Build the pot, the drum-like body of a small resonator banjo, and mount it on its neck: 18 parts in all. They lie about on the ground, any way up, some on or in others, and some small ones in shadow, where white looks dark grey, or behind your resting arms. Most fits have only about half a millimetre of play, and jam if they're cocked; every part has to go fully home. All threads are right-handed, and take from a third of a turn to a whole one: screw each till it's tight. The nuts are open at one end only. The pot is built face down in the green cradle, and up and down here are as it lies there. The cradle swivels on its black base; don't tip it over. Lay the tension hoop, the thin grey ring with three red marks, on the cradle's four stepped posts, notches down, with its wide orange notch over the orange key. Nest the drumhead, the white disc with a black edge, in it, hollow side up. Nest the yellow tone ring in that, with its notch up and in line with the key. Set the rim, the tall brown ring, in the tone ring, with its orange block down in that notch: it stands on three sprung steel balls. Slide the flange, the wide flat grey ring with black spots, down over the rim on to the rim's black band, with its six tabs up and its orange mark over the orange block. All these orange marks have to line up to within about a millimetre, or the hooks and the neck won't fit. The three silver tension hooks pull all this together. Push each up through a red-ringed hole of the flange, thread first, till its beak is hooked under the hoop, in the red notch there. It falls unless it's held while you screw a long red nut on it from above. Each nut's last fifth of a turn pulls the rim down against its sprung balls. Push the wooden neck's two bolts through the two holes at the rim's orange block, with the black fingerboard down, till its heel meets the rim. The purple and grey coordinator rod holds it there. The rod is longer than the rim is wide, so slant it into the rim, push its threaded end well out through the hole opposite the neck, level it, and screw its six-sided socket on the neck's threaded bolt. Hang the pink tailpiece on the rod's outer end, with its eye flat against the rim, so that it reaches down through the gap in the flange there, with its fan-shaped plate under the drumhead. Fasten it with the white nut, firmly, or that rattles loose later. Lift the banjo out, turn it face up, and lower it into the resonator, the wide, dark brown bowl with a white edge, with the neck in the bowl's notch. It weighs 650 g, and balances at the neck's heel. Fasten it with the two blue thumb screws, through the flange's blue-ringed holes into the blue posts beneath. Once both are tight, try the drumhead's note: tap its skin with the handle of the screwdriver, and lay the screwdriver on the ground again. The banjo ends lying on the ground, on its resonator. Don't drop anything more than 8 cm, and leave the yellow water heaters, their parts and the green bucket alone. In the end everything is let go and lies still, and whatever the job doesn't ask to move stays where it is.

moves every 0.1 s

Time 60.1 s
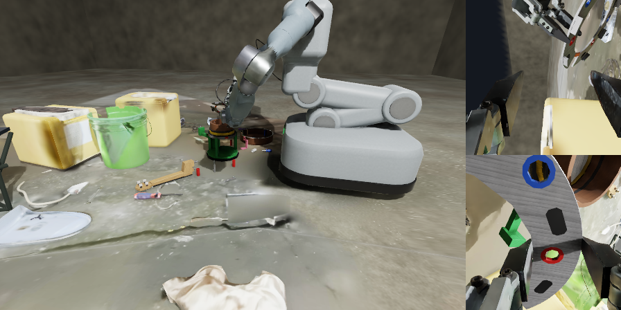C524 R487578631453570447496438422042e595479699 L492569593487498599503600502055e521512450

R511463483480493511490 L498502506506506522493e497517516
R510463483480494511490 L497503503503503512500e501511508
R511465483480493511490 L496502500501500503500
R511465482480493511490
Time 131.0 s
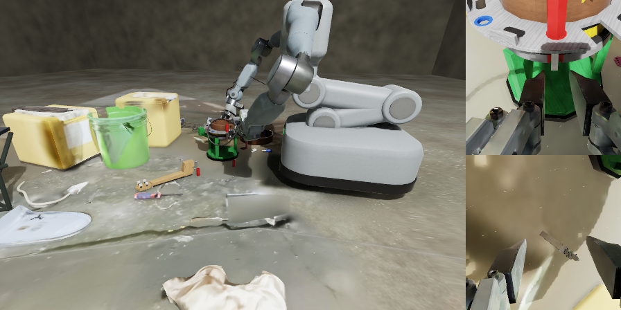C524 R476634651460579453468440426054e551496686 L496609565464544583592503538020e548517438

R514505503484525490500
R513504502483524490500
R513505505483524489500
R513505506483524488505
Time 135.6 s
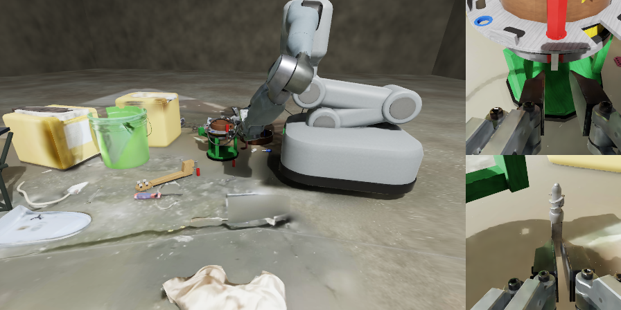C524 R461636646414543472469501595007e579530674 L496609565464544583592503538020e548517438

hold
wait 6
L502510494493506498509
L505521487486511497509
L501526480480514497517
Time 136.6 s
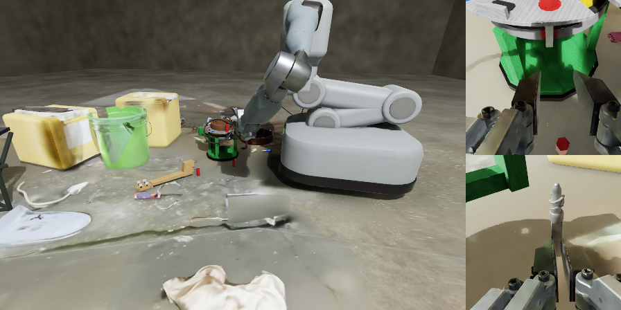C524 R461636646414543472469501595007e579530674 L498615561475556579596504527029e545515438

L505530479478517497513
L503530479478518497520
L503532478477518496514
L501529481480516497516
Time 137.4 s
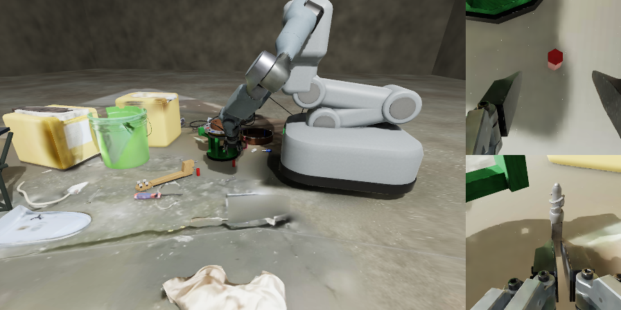C524 R461636646414544472469501595007e579530674 L502633548504587550600500492058e533516444

hold
hold
hold
L500510506500499500477
L501520511500499500477
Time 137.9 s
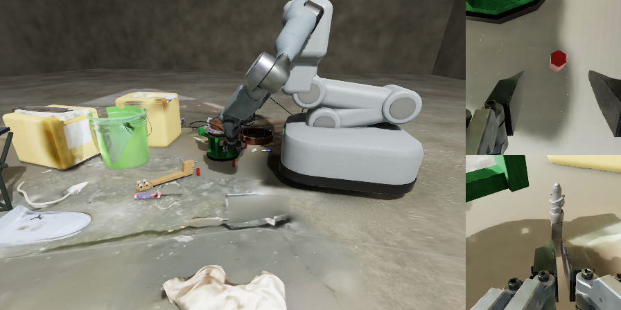C524 R461636646414544472469501595008e579530674 L501635550503587550600501492046e532518446

L504523511500499499483
L503521508500499499495
L501517507
L501515506
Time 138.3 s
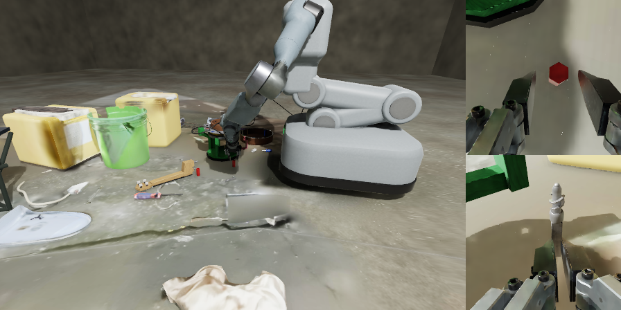C524 R461636646414544472469501595008e579530674 L502642554503586550600500493036e532523450

L501509502499500500464
L501504500499500500464
L500501499500500500475
L501500500500500500485
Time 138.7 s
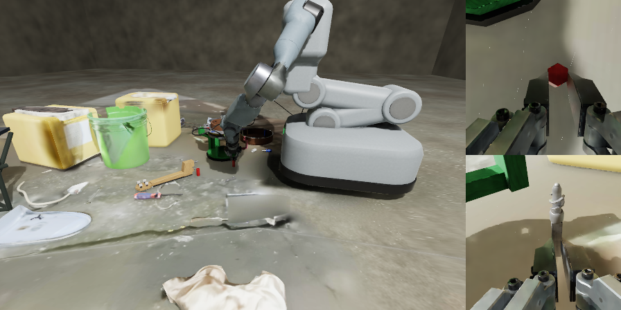C524 R461636646414544472469501595008e579530674 L502644554503587550600500493015e531524451

L501501500500500500485
L500501500500500500485
L501494500
L501488500
L500482501
L499478502
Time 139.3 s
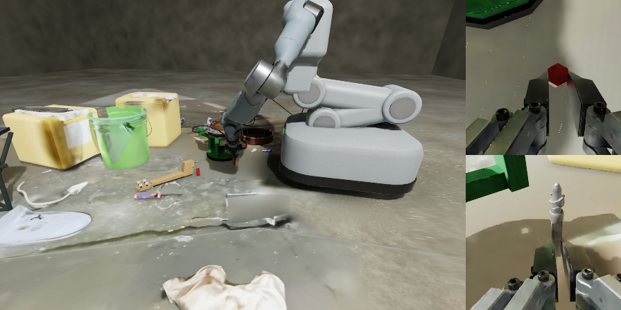C524 R461636646414544472469501595008e579530674 L503640554503587549600500493015e532522449

L499475502
L499472502
L499482502
L499492502
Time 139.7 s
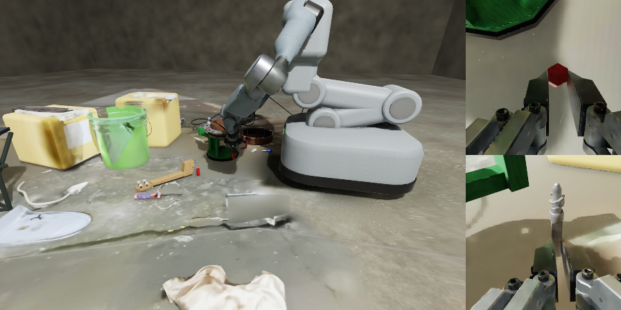C524 R461636646414544472469501595008e579530675 L502632554503587550600500493015e532518446

hold
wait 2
R509496496500492500493 L501485500500496500490
R518492492500484500493 L500470500500492500490
R525488492501478501493 L500453503501490500490
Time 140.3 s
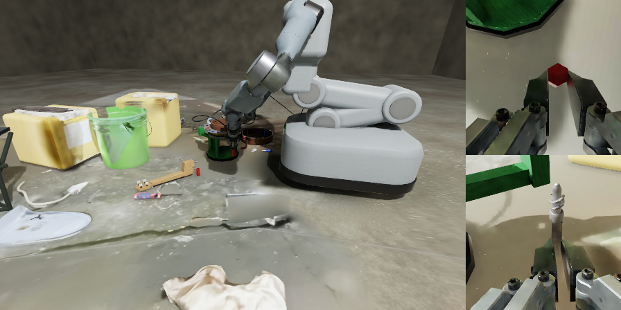C524 R467633643420543459455501589008e580528677 L502624553500587549600500501015e534515443

R528487490501475501493 L501445504501488500490
R530487490501474500493 L501441505502487501490
R530487491501474500493e499495504 L502441505502488501490
R527487492501476501493e498499501 L502444504501489501490
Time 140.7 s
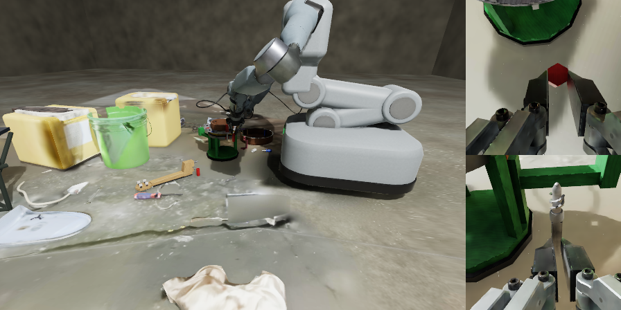C524 R480628638441544432424500566008e578524680 L502603553490587548598500521015e537507436

R523487494501479501493 L501447504501489501490
R523489490501479501493 L501452508501489501490
R521487489500479501493 L500456511500490502490
R519490487500480500493 L500463521500489502490
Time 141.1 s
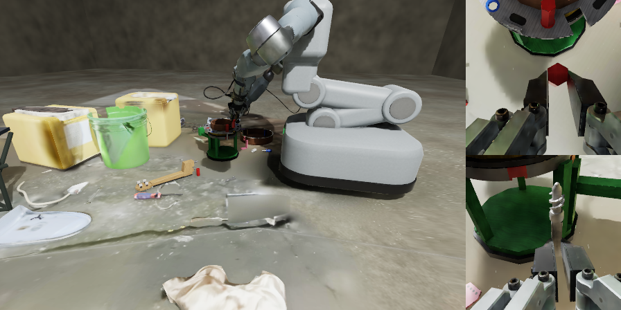C524 R491624633464544418408500540008e575523680 L501585556481587546592500539015e529496436

R516491485501482500493e492505494 L498468528500488501490
R508493482500489501493e499507494 L499480543500488501490
R499493480499496501493 L496489554500488502490
R500498485 L498497560501488501490e455538566
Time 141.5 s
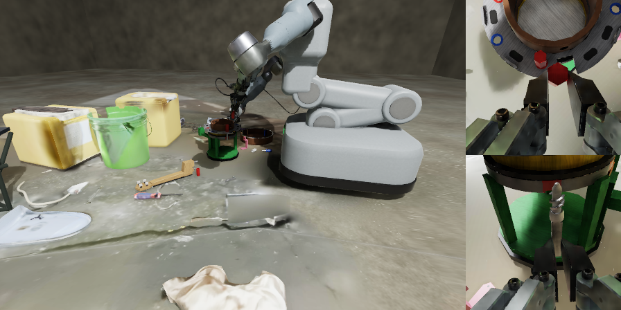C524 R494621627476544414404499527008e574524679 L500578574472587541583501556015e514506453

R500498493 L495500558501487500490e459529571
L494504554500487501490
Re502506495 L494507555500487501490
Re502507495 L496516553500486500490e485522573
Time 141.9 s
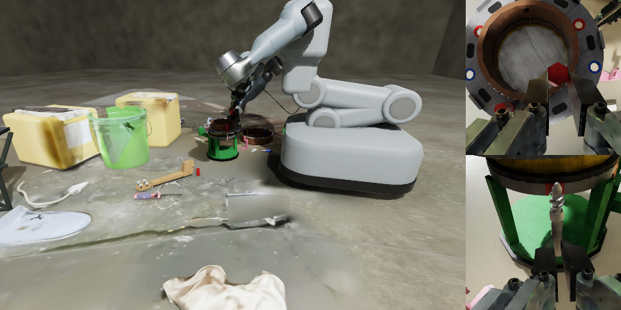C524 R494621627476545414403499526008e574525678 L499579596464586536571501571015e502518481

R498499498 L494522551500486500490e491517570
R499500498 L494524540499488501490
L495523533499490500490
L497515517499494500490
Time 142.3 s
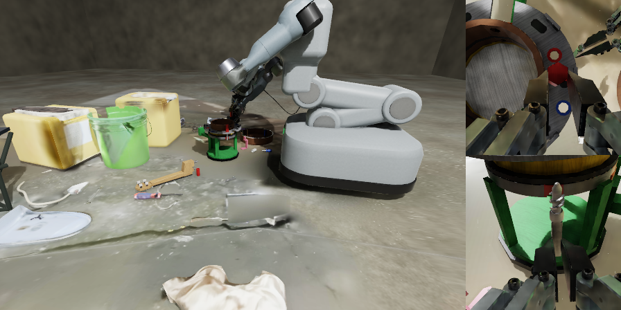C524 R494621627476544414404499527008e575525678 L497587612459586530560501580015e501524502

L497506505
L498501500e497497501
Le497497501
hold
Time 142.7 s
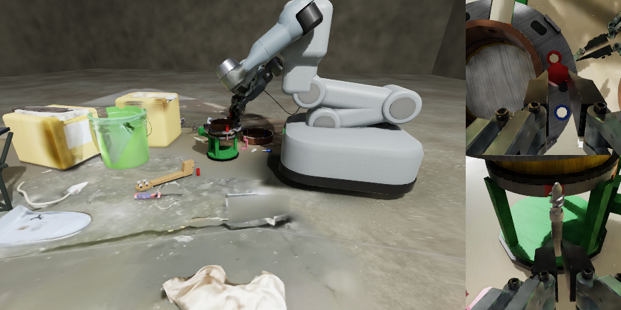C524 R494621626476544414404499526008e575526678 L496588612458586529558501581015e501524504

hold
hold
R498500492
R495499485
R495499481
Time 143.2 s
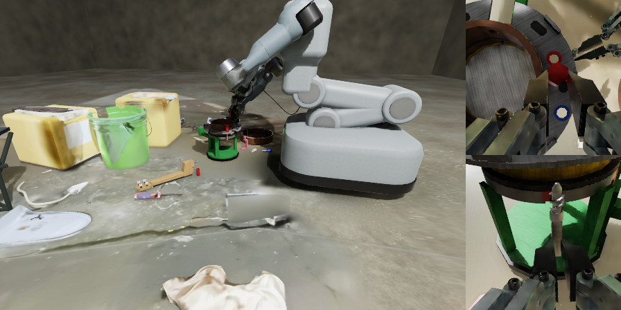C524 R492621623476544414404499527008e575526677 L496588612458586529558501581015e501524504

R497500482
R498500486e503508494
R499500492e503508494
R498497494
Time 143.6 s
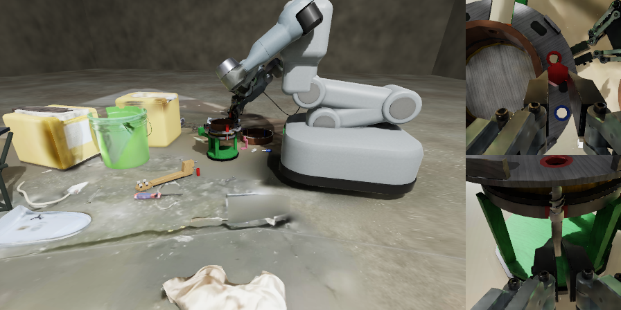C524 R491621619476544413403499526008e576528676 L496588613458586529558501581015e501524504

R498498494
R498498493
R498498494
R500496496
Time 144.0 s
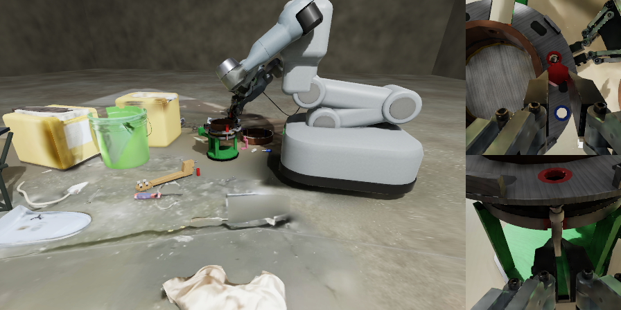C524 R490620616476544413403499526008e576528676 L496588613458586529558501581015e501524504

R501495498
R501497500e504503499
Re503504497
hold
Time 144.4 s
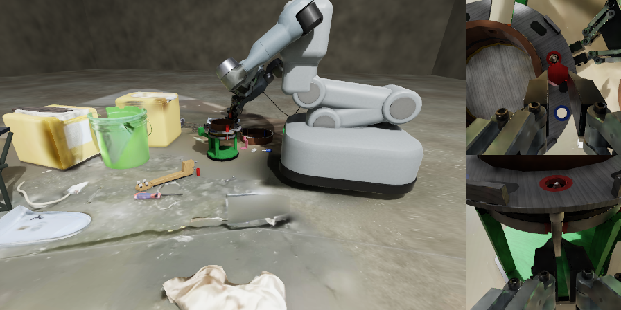C524 R491619616476544414404499526008e577528676 L496588613458586529558501581015e501524504

hold
hold
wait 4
R500497500
R500494500
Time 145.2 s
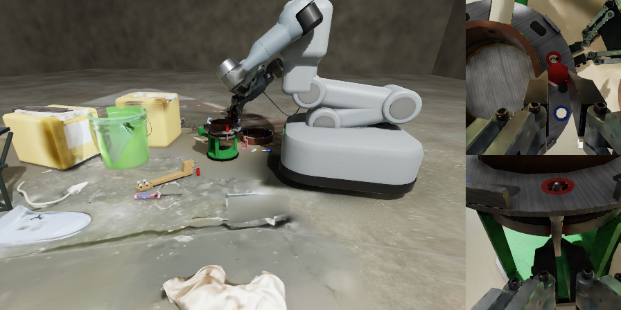C524 R491619616476544413403500526008e578528676 L496588613458586529558501581015e501524504

R500492501
R499492502
R499495502
R499498501
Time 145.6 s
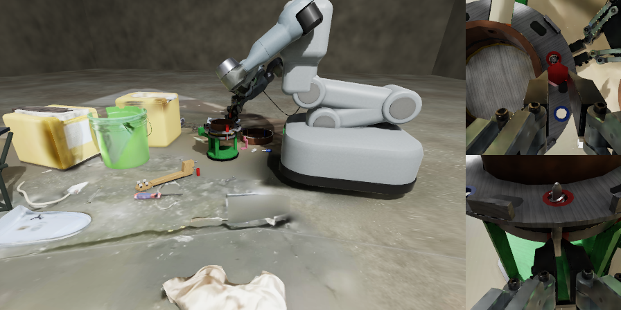C524 R491616616477544413403499526008e579527678 L496588613458586529558501581015e501524504

hold
hold
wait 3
R499498501499500501493 L494501504
R500497500 L488501509
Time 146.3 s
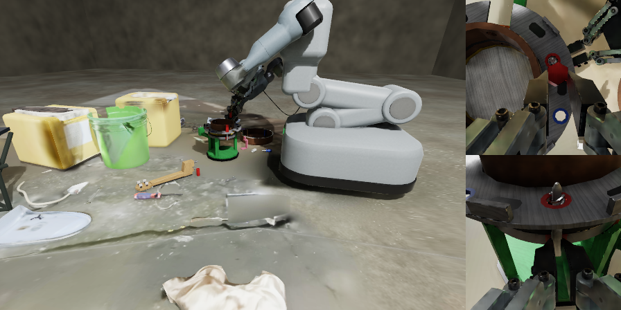C524 R491616616476543413403499526008e579527678 L495588614458586529559501581015e500524505

R500498501 L485503510
R500497500 L486504509e492490507
R500497500 L490504505e491488506
L493505502
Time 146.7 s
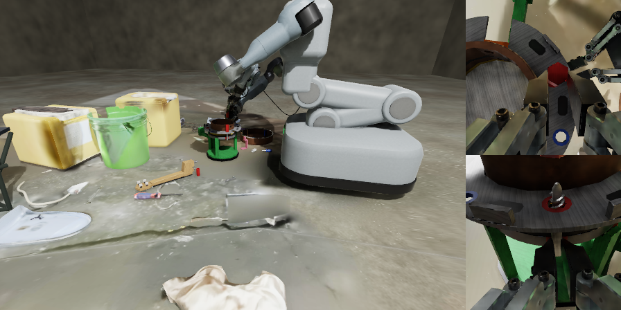C524 R491615616476543413403499526008e579527678 L491589617458586529558501581015e498521507

L498508500
L500509500
Re504505497 L501506500
Re504505496 L501506500e496495501
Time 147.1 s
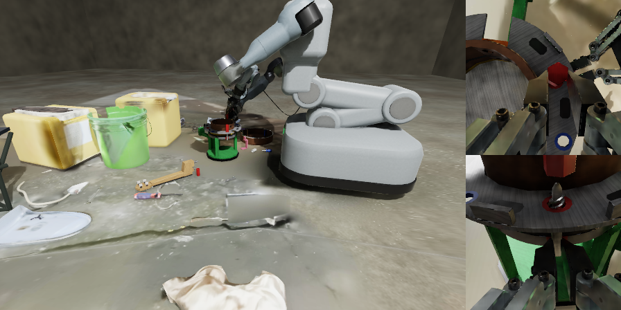C524 R491615616476543413403499526008e580527678 L490592617458586529558501581015e498521508

L500507500e496494501
L499508499
L499505499
L500502499
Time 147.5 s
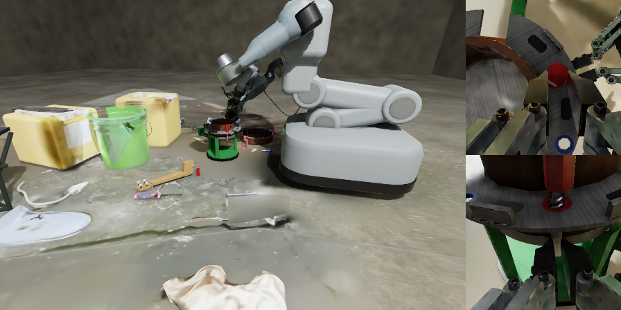C524 R491615616476543413403499526008e580528677 L490594617458586529558501581015e497520508

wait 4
L501502500
L501504500
L501503499
hold
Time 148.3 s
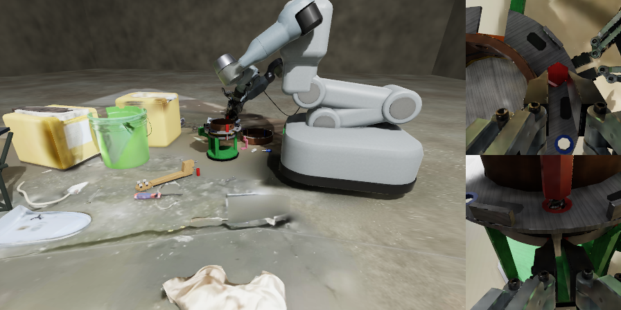C524 R491615616476543413403499526008e580528677 L491595617458586529558501581015e498520508

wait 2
L500502500
L500504500
L500505500
L499505500
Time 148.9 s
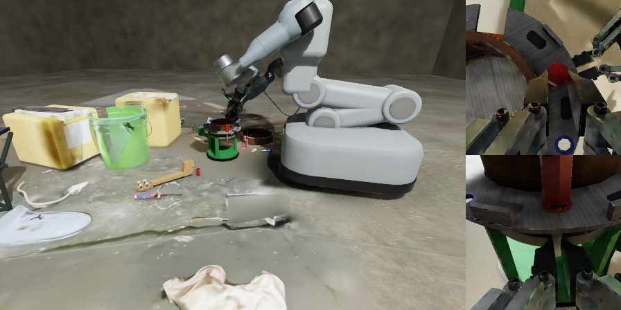C524 R491615616476543413403499526008e580528677 L491596617458586529558501581015e498521508

L499503500
hold
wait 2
L500502500
L500503500
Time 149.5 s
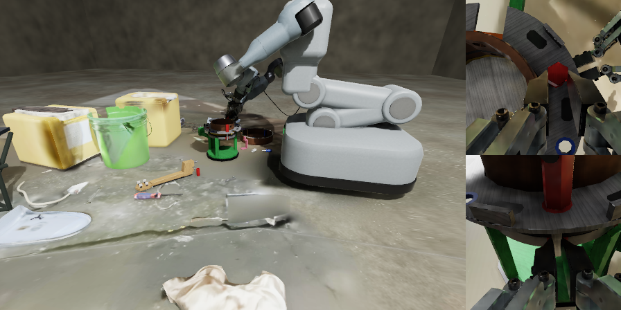C524 R491615616476543413403499526008e580528677 L490597617458586529558501581015e498521508

hold
hold
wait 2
L500500500500509500506
L500500500499518500500
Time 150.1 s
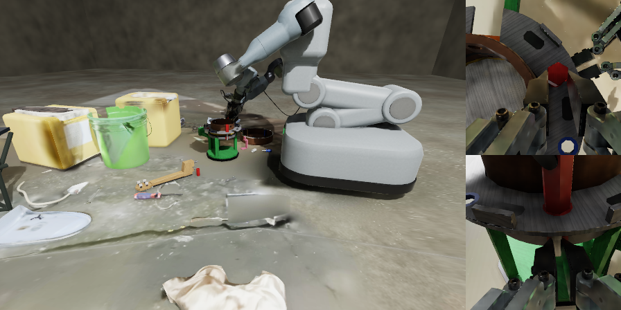C524 R491615616476543413403499526008e580528677 L491598617461586532565501576015e497519506

L499499499499523500500
L499499500500525500500
L499499499500525500500
L499499499499524501500
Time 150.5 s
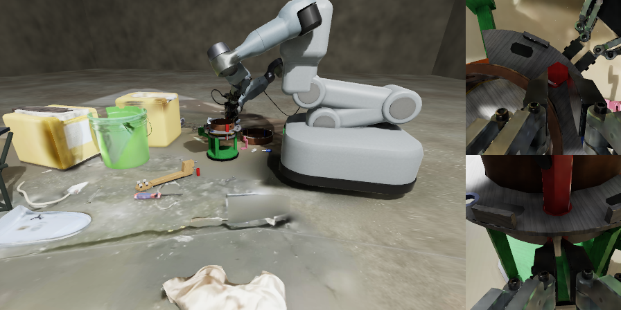C524 R491615616476544413403499526008e580528677 L491598617474586544588502548015e491508499

L499499499499524501500e482459498
L499499499499525500500e482454503
L499499499499525501500
L499499499499524501500
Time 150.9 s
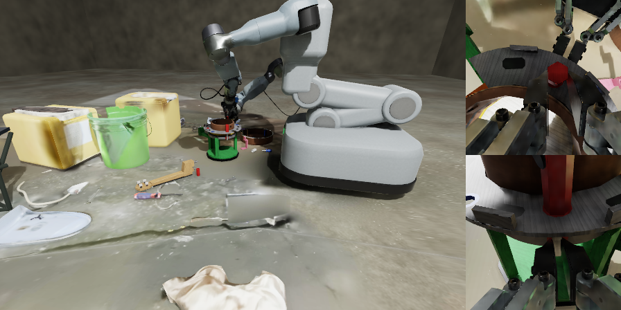C524 R491615616476543413403499526008e580528677 L491598617490587549599503514015e485493499

L499500499499524500500e490462514
L499500499499525500500e491463519
L499500499499525501500
L499500500499524500500
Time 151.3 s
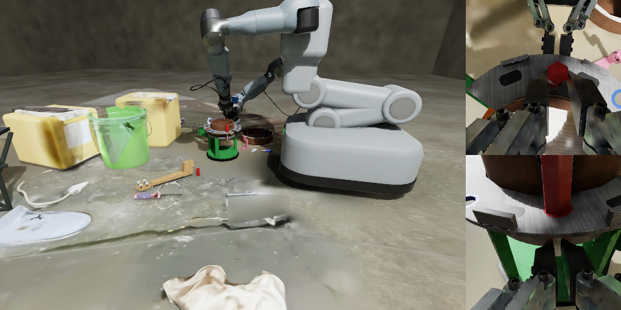C524 R491615616476543413403499526008e580528677 L491598617506587549598503482015e483482505

L499500500499524500500
L498500500500524500500
L499500500500524500500e501501516
L499500500499524500500e502507516
